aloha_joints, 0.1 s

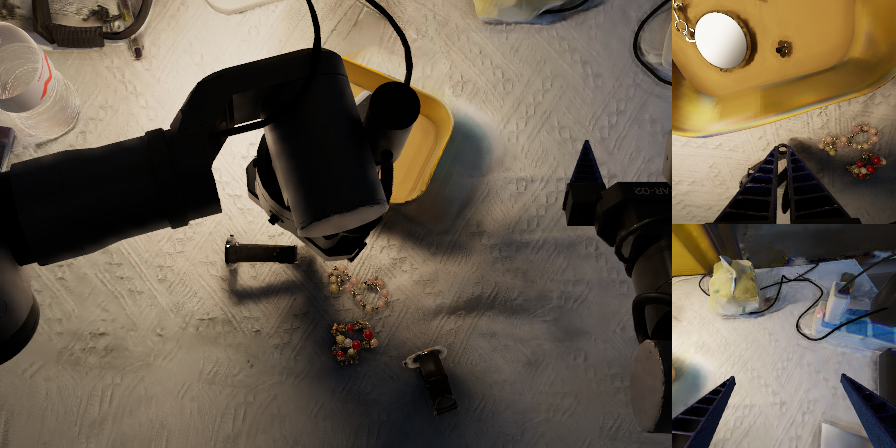R joints 2 -9 1 -120 -13 56 -95, 439 -223 91, 81 11 -58, 14 -99 0, 103. L joints -60 31 -62 -87 61 90 56, 331 80 31, -4 3 -100, -52 -85 0, 12. Camera 184 28 1011, 16 2 -99, 14 -99 0
[-1.055, 0.539, -1.077, -1.516, 1.056, 1.570, 0.977, 0.11, 0.037, -0.149, 0.012, -2.100, -0.223, 0.982, -1.652, 1.00]

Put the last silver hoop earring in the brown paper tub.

[-1.126, 0.543, -1.021, -1.537, 1.085, 1.618, 0.938, 0.00, 0.037, -0.149, 0.012, -2.100, -0.223, 0.982, -1.652, 1.00]
